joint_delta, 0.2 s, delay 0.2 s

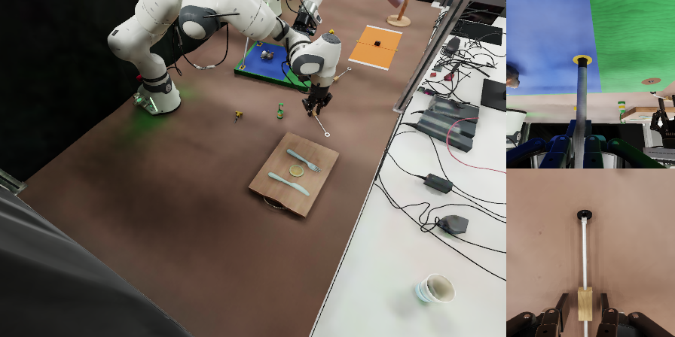R joints 4 51 25 -86 -25 131 -104, 647 -237 16, -1 1 -100, 64 77 0, 37. L joints -22 20 -21 -131 -110 143 -30, 383 33 122, 2 -86 -51, 100 2 0, 12. Camera 880 -1118 845, -31 47 -83, 85 52 -2

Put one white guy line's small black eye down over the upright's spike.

R506508495506494503501463 L500500500500500500500488
